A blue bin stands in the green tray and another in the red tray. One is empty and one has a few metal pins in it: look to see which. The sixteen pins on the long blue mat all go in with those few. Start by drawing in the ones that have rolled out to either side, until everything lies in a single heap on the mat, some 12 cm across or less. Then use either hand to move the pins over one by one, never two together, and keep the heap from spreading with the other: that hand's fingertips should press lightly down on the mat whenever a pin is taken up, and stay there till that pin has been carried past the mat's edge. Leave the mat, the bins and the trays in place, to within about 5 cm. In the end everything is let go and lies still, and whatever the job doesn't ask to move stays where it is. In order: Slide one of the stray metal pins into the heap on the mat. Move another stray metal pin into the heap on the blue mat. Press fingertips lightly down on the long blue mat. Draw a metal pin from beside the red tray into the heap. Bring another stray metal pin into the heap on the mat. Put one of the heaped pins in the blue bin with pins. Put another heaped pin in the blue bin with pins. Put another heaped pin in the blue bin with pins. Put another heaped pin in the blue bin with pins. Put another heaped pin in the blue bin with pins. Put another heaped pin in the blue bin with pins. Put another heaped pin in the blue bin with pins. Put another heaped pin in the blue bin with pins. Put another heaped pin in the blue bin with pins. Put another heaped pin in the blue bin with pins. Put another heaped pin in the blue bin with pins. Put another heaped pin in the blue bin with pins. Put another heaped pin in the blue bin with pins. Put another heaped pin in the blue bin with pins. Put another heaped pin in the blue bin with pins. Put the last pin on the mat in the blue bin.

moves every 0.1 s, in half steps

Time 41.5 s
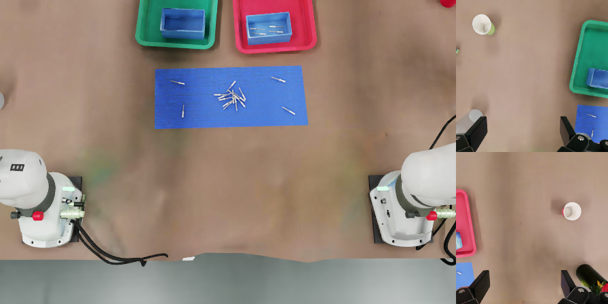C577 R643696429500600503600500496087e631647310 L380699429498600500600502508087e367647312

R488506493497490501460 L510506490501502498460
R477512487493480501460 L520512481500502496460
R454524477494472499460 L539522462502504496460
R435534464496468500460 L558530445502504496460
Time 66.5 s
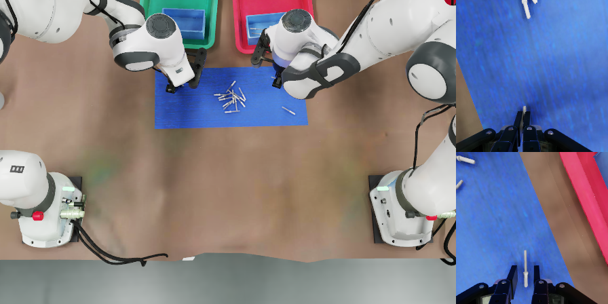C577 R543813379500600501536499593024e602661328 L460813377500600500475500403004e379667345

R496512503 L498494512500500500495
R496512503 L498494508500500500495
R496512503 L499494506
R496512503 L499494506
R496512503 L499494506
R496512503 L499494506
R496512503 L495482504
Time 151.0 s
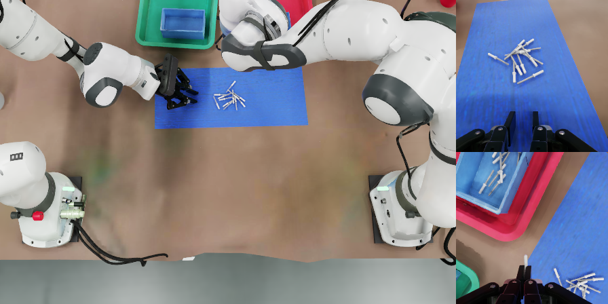C577 R507794393499600502552502415004e584668322 L474812365569572492488500401024e358688361

R580476546495484497496 L499504502
R568476533495486497496 L499504502
R570472539495486497496 L499504502
R571472541496486498496 L499504502
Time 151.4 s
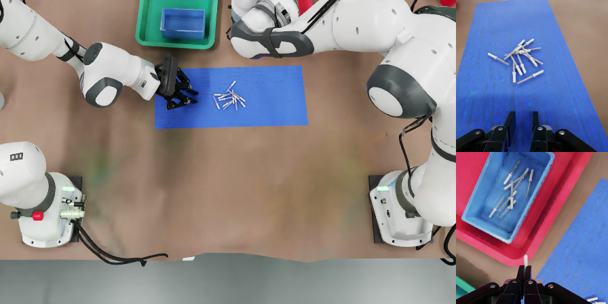C577 R515793401500600502556502417004e587668325 L474812365569572492488500401024e358688361

R576470549496486498496 L499504502
R562474537494488499496 L499504502
R565476540494488499496 L499504502
R564480545494486499496 L499504502
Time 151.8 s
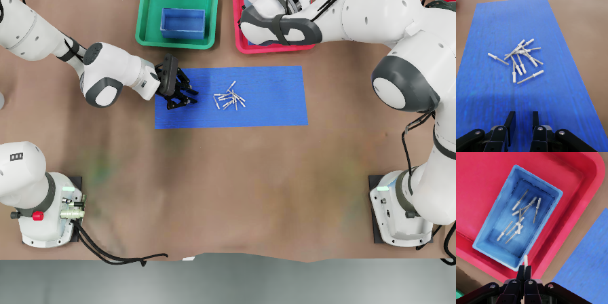C577 R523792409500600502558502419004e590667327 L474812365569572492488500401024e358688361

R568482554494484499496 L499504502
R555486542494488499496 L499504502
R550506541494488499496 L499504502
R547526540494486499496 L499504502
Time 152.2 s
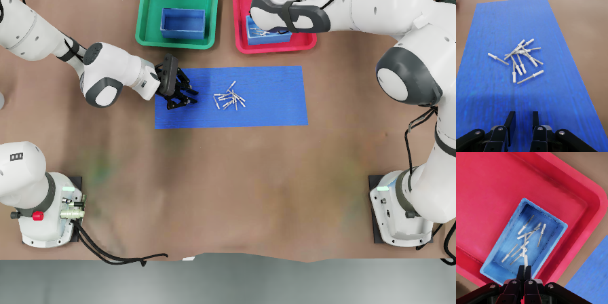C577 R532791417500600502562502421004e593668330 L474812365569572492488500401024e358688361

R544540540493486501496 L499504502
R534534533495488502496 L499504502
R520538525496488503496 L499504502
R505536512496490503496 L499504502
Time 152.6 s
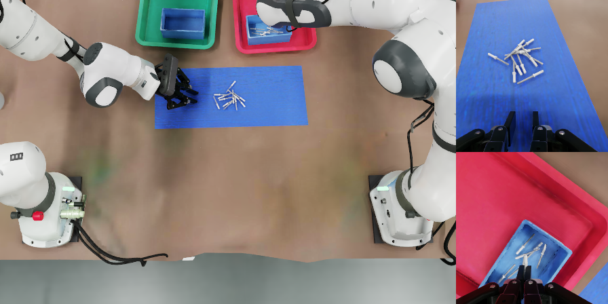C577 R537797422502600501564500423004e593671334 L474812365569572492488500401024e358688361

R497536505498490504496 L499504502
R495534502498490504496 L499504502
R495528502498492504496 L499504502
R496522500497492505496 L499504502
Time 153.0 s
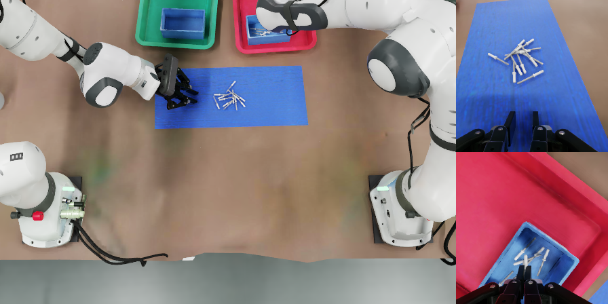C577 R538803422502600501566500425004e592674336 L474812365569572492488500401024e358688361

R495512502497492505496 L499504502
R495510502497494505496 L499504502
R496510500495494504496 L499504502
R496512500495496504496 L499504502
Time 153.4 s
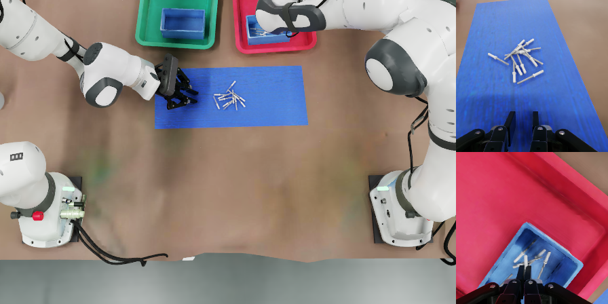C577 R537805422502600501566500425004e591675337 L474812365569572492488500401024e358688361

R496512500495496504496 L499504502
R496508500497496505496 L499504502
R496504500497496505496 L499504502
R496498500497496505496 L499504502
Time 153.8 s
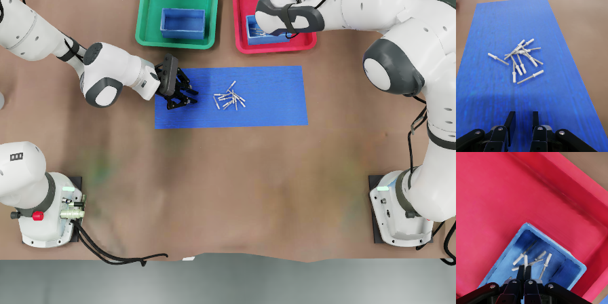C577 R537807422502600501567499425004e591676337 L474812365569572492488500401024e358688361

R496496500497496505496 L499504502
R496494500497496505496 L499504502
R496496500497496505496 L499504502
R496496498497496505496 L499504502
R496496498497496505496 L499504502
R496496498495496504496 L499504502
R497496496495496504496 L499504502
R497496496495496504496 L499504502
R497496496495496504496 L499504502
R497496496495496504496 L499504502
R497496496495496504514 L499504502
R497496496496496503509 L499504502
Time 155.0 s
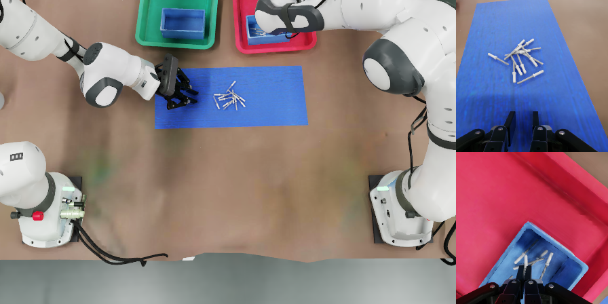C577 R537807422501600501567500426010e591676338 L474812365569572492488500401024e358688361

R499496497496498503508 L499504502
L499504502
R502498496 L499504502
R502498496 L499504502
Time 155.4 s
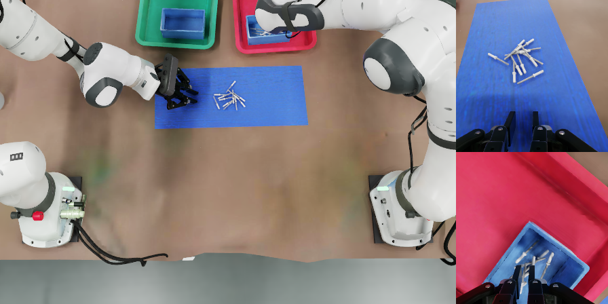C577 R537807422500600501568500426013e591676338 L474812365569572492488500401024e358688361

R502498496 L499504502
R502498496 L499504502
L499504502
L499504502
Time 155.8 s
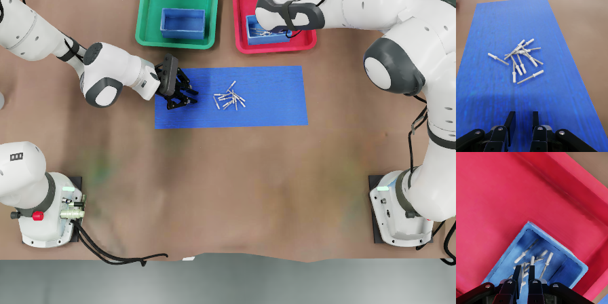C577 R537807422500600500568500426013e591676338 L474812365569572492488500401024e358688361

L499504502
R499484497 L499504502
R502470496 L499504502
R503434495500492500500 L499504502
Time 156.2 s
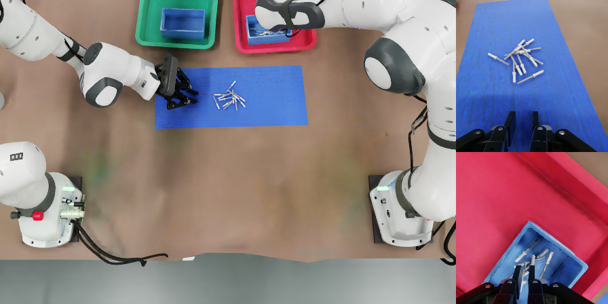C577 R537806422500600499568499427013e591675337 L474812365569572492488500401024e358688361

R505402491500484500500 L499504502
R487390458502468501500 L499504502
R469392428503456499500 L499504502
R458428406503454499500 L499504502
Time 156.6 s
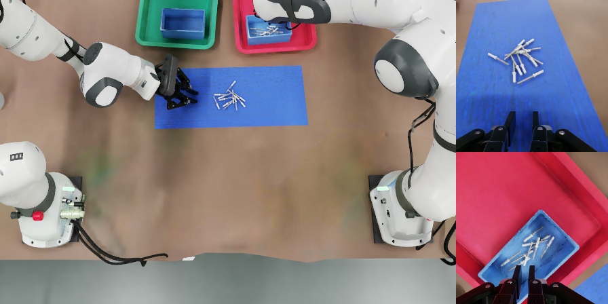C577 R532792419498600499578501438013e593670333 L474812365569572492488500401024e358688361

R460464395502456496500 L499504502
R466490397503460495500 L499504502
R485502423504470493500 L499504502
R484506430506472494500 L499504502
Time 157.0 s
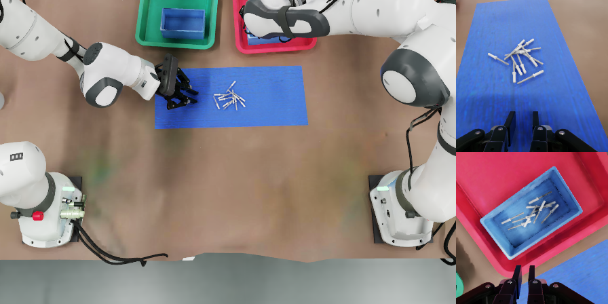C577 R523789406499600497588500453013e593666328 L474812365569572492488500401024e358688361

R480504432506470497500 L499504502
R471504424508466498500 L499504502
R478502440508472498500 L499504502
R475502438510472499500 L499504502
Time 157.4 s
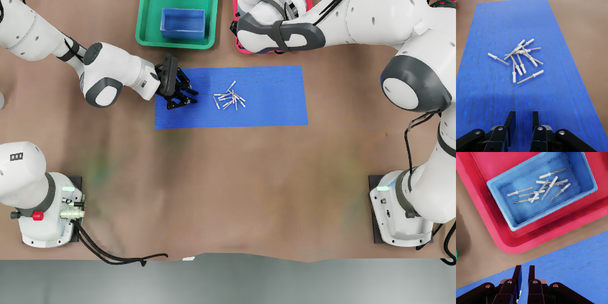C577 R517791396500600496594499466013e592665326 L474812365569572492488500401024e358688361

R472502434510470499500 L499504502
R467504427509466500500 L499504502
R477502442509472500500 L499504502
R474502440509470500500 L499504502
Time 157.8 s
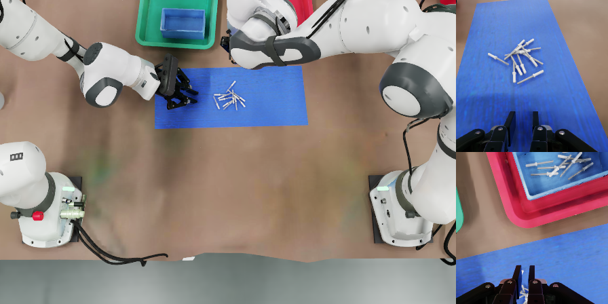C577 R511792386500600496598500480013e590665324 L474812365569572492488500401024e358688361

R472502439510468499500 L499504502
R466504429509464500500 L499504502
R475502443509472500500 L499504502
R473504442509472500500 L499504502
